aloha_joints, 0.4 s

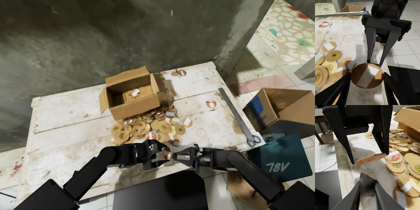R joints 6 27 32 -81 10 46 -17, 318 -61 68, 14 91 -39, 99 -16 -1, 22. L joints -3 -21 -37 88 -2 -44 -3, 328 -13 94, 13 -88 -47, -99 -15 0, 54. Torso joints 40. Base. Camera 218 23 688, 49 -1 -87, -1 -100 1
[-0.052, -0.368, -0.648, 1.528, -0.033, -0.765, -0.059, 0.54, 0.097, 0.471, 0.567, -1.421, 0.172, 0.806, -0.302, 0.22, 0.040, 0.000, 0.000, 0.000]

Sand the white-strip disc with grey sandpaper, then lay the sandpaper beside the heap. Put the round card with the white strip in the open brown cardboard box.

[-0.052, -0.368, -0.648, 1.528, -0.033, -0.765, -0.059, 0.49, 0.094, 0.449, 0.567, -1.424, 0.167, 0.806, -0.259, 0.16, 0.040, 0.000, 0.000, 0.000]
